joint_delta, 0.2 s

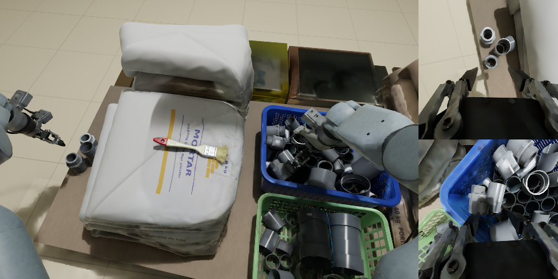R joints -123 -75 36 71 108 -22 -38, 593 -273 208, 10 11 -99, 77 -64 1, 63. L joints 129 49 -9 -46 -125 21 52, 529 649 218, 21 -4 -98, -18 -98 0, 67. Camera 110 -5 1036, 53 8 -84, 14 -99 0

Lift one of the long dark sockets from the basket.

R457508484426419581424499 L500500500500500500500501
